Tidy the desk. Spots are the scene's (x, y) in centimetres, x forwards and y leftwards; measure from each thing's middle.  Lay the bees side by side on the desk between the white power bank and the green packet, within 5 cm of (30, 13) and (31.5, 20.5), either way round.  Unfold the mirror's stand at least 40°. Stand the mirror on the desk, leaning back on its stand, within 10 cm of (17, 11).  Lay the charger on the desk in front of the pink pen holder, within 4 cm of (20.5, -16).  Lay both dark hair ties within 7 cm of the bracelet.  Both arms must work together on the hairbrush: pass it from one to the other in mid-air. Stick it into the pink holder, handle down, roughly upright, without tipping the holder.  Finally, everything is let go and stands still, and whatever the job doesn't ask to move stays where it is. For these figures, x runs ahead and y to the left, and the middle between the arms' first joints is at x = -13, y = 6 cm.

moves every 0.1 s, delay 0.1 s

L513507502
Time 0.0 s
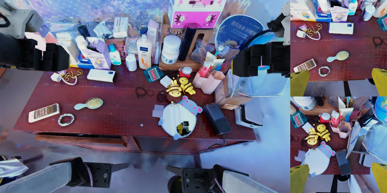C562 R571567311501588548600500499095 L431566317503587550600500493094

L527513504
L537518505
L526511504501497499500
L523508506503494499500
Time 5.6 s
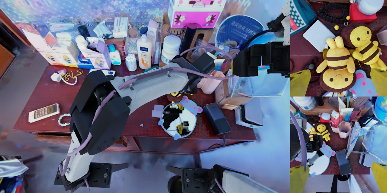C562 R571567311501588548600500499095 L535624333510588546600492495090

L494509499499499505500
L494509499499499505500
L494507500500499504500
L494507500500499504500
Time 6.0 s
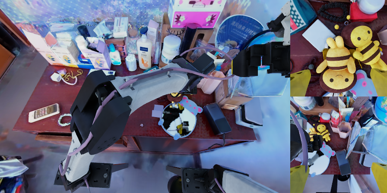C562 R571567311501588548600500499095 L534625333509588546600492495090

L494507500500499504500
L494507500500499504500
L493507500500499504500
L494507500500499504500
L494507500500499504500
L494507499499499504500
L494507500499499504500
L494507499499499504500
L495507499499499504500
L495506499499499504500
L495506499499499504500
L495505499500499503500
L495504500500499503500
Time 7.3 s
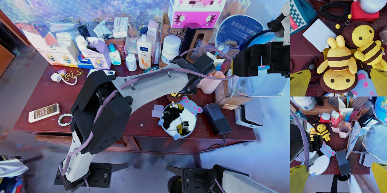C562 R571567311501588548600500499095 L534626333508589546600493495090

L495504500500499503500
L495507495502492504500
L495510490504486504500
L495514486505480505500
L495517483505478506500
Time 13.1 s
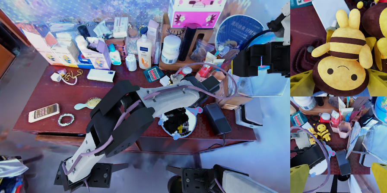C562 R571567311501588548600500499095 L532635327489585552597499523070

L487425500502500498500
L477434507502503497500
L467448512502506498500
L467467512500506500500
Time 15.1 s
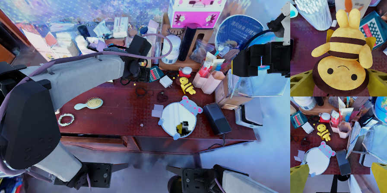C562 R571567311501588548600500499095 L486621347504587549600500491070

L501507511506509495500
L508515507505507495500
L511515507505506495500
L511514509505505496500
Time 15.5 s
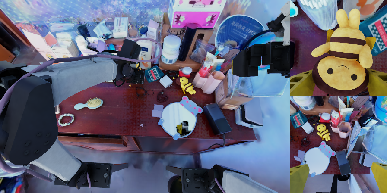C562 R571567311501588548600500499095 L482627349507587549599499487071

L510510508504504496500
L509508508504504496500
L509505508504503496500
L509506506503503496500
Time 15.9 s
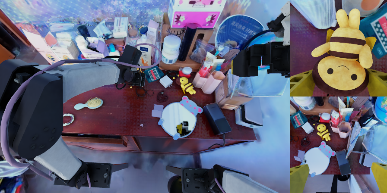C562 R571567311501588548600500499095 L483632350508586550599499486071

L508507505502503497500
L507506504502503497500
L507505504502503497500
L507505504502503497500
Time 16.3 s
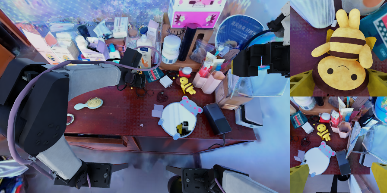C562 R571567311501588548600500499095 L483635350508586550599499486071

L507504504502503497500
L507502504502503497500
L507501503502503497500
L507500502501503497500
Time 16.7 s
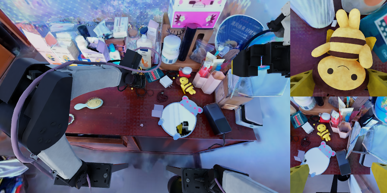C562 R571567311501588548600500499095 L483636351509585551599498486071

L506500501501503498500
L506500501501503498500
L506500501501503498500
L505500501501503498500
L505500501501503498500
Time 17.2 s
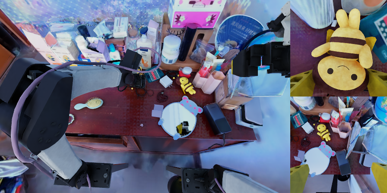C562 R571567311501588548600500499095 L483636351509585552599498486071

L505500501501503498500
L505500501500503498500
L505500501500503498500
L505500501500503498500
L506499501500503498500
L506499501500503498500
L506500501500503498500
L506500501500503498500
L506499501500503498500
L506499501500503498500
L506499501500503498500
L506499501500503498500
L506499501500503498500
L505499501501503498500
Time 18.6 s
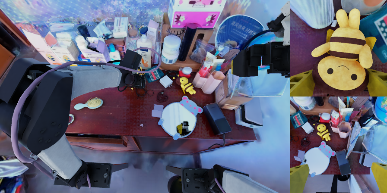C562 R571567311501588548600500499095 L483636351509585552599498486071

L504499502501502498500
L504499501
L503500501
L502500501
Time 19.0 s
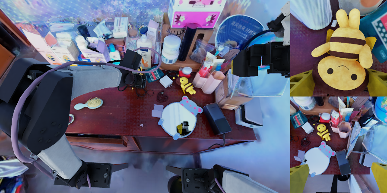C562 R571567311501588548600500499095 L484636351510585552599497484071

hold
L501500501500501499514
L502500501500501499514
L502500501500501500510
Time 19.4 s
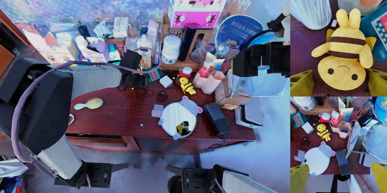C562 R571567311501588548600500499095 L484636351511585551599497484079

L502498501
L501497501
L500497502
L499481498
L499466493
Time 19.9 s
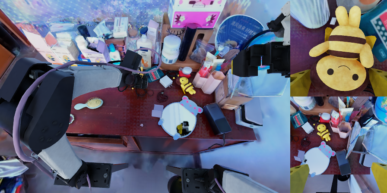C562 R571567311501588548600500499095 L484637351511586551599497483084

L500452490
L502437491504500498500
L519443493506496495500
L532458492505492493500
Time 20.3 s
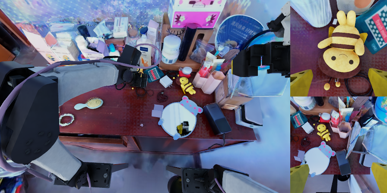C562 R571567311501588548600500499095 L484628348511586550598497483084

L533475492503490494500
L533484493502487493500
L532487498503484493500
L536490499503483492500
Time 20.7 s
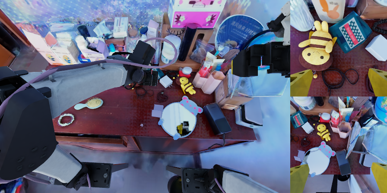C562 R571567311501588548600500499095 L497621344515584552599491486084

L525492501503486494500
L526491500503486494494
L528489501504485493494
L536488502505484492500
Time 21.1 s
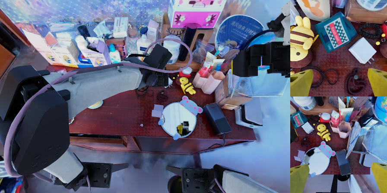C562 R571567311501588548600500499095 L508620342515583554599485496080

L526489501504487494500
L527490500503487494500
L528490501503485494500
L535490502504483493500
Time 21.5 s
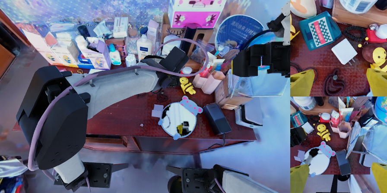C562 R571567311501588548600500499095 L520619341515581557598479504078

L524492500504486495500
L525492496503487494500
L525492498503485494500
L533490501504484493500
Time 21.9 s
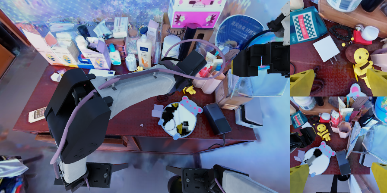C562 R571567311501588548600500499095 L531619340515579560595473513078

L521492502504487495500
L518499499503488496495
L513504501502489497495
L515505505503489497500
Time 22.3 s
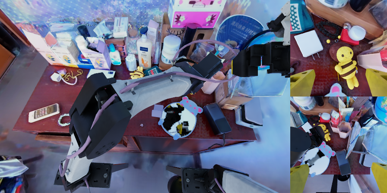C562 R571567311501588548600500499095 L542619339514577562592466521075

L508508506503491498500
L501507505502493500500
L499505504503495500500
L499503506503496500500
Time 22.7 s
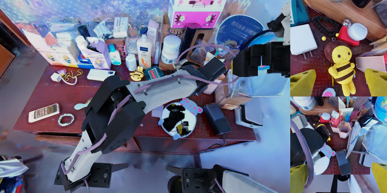C562 R571567311501588548600500499095 L544623340511577563590465526074

L499502506503497499500
L499504506503497499500
L499506506503497500500
L498509505502497501500
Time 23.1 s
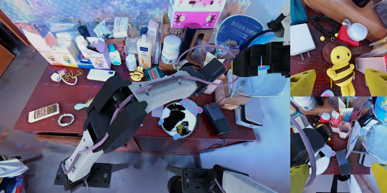C562 R571567311501588548600500499095 L545624341512576564589464526074

L496509504502497501500
L496505503502497501500
L496501503502497501500
L496499503502497501500
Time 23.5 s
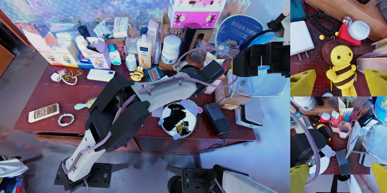C562 R571567311501588548600500499095 L546627341512576563590464526074

L496500503502497501500
L496499503502497501500
L496499503502497501500
L496500503502497501500
L496499503502497501500
L496500503502497501500
L496500503502497501500
L496499503502497501500
L496499503502497501500
L496499503502497501500
L496499503502497501500
L496500503502497501500
L497500502502497501500
L497500502
L498500502
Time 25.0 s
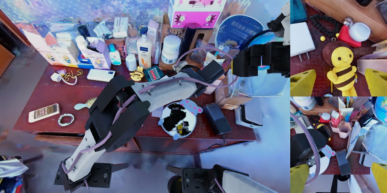C562 R571567311501588548600500499094 L545626341511576564589464527074

L498499502
L498499501
L499499501
L498499501
L498499501
L498499502
L499506508
L500513514501500500500
L502518518
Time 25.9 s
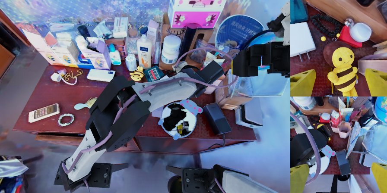C562 R571567311501588548600500499094 L545628342510576564589464528074

L502515521
L504507520
L506500516502502497500
L508498512502502497500
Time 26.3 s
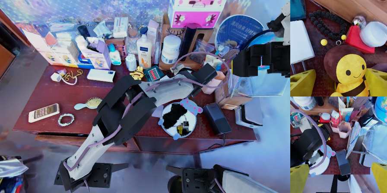C562 R571567311501588548600500499094 L544635346508576564589466529074

L507499510501503498500
L507501510
L505500508
L504503508
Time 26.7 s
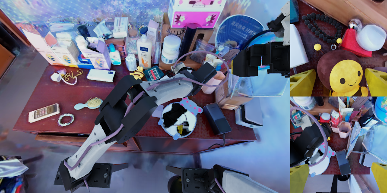C562 R571567311501588548600500499094 L545636348509575565589465528074

L503505508
L503506508
L502507507499501499495
L502508506499501499495
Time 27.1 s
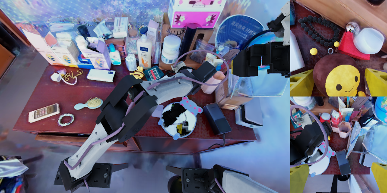C562 R571567311501588548600500499094 L546636350510574566589464527073

L502508504498501500490
L501508503498501500490
L501507502498501500490
L500506501498501500490
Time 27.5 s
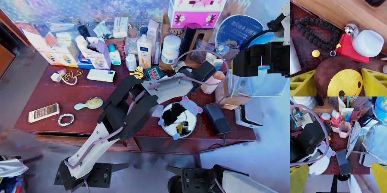C562 R571567311501588548600500499094 L547636351510574567589463527061

L500506501498501500490
L500506501498502500490
L500506501498502500490
L500506501498502500495
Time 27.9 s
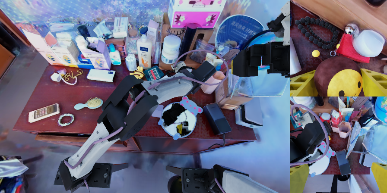C562 R571567311501588548600500499094 L546636351510574567589464527057

L500506501498501500495
L500506501498501500495
L500506500498501500505
L500506500
L500506500
L500506500
L500506500
L500506500
L500506500
L500506500
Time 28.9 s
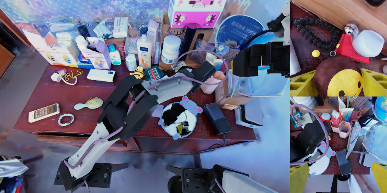C562 R571567311501588548600500499094 L547636351510574567589463527057

L499506500
L499506500
L498489497
L496472495
L494456492
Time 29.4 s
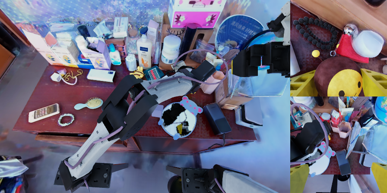C562 R571567311501588548600500499094 L547636351511575566589463527057

L493440491
L491428492
L488418494503500496500
L491429496504500496500
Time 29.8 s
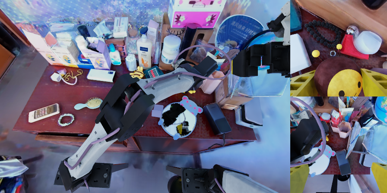C562 R571567311501588548600500499094 L544630349508578562591468528057

L479445499505504498500
L467460502505508501500
L462469502505510502500
L462468507507511501500
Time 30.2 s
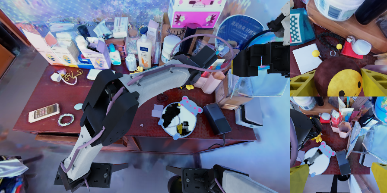C562 R571567311501588548600500499094 L536621348509578562592470525057

L467466509509513499500
L467468508509514499500
L480468507508511497500
L480468508509512497500
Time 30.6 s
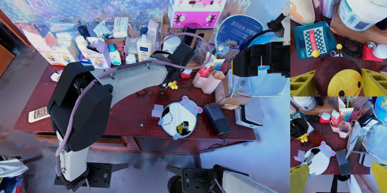C562 R571567311501588548600500499094 L520620350511579561596475515057

L477470507509513498500
L467473505509514499500
L477470506509511498500
L477469508509511498500
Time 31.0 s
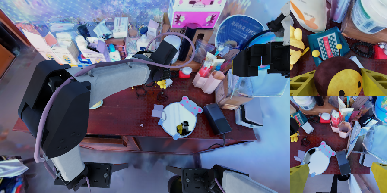C562 R571567311501588548600500499094 L511620351515578560597476507057

L477470507510513499500
L469473505509515500500
L477473504509511499500
L476472507509511499500
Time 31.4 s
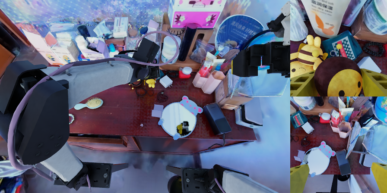C562 R571567311501588548600500499094 L500620353519578560598478497057

L476473506510513500500
L469475504509516501500
L477475504509512500500
L476474506510512500500
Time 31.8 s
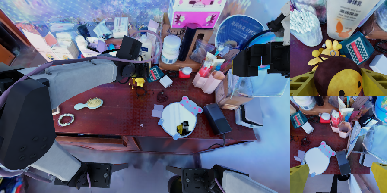C562 R571567311501588548600500499094 L489619355523577559597480488057

L476475505510514500500
L470476504510516501500
L477475504509512500500
L477478505510513501500
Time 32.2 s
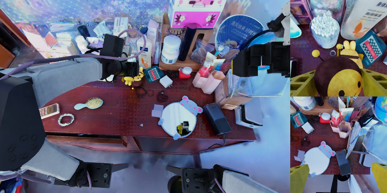C562 R571567311501588548600500499094 L477619357526577558596483480057

L478482503510515501500
L482484502509515501500
L487493502509511500500
L497502503509508500500
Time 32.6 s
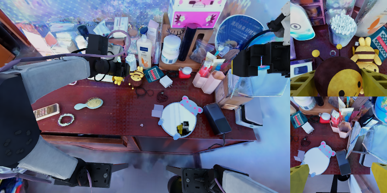C562 R571567311501588548600500499094 L467620358530576557595485471057

L504512502508506499500
L508515503507505499500
L507513505507504498500
L507503506507503498500
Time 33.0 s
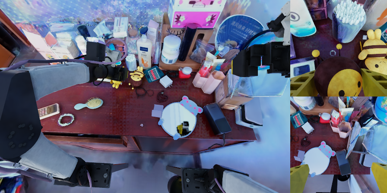C562 R571567311501588548600500499094 L466628357531576557593486467057

L507498507507503498500
L507496507507502498500
L506499505506502498500
L506501503505502499500
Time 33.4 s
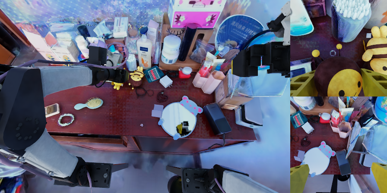C562 R571567311501588548600500499094 L466631358532575558593486466057

L506500503505502499500
L506499503505502499500
L504501501504502499500
L504503499503502499500
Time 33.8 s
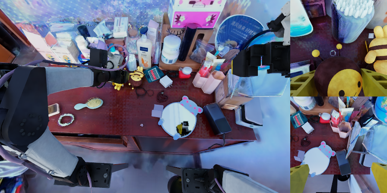C562 R571567311501588548600500499094 L466633360533573560593487466057

L504503498
L504503496
L504503495
L504503494
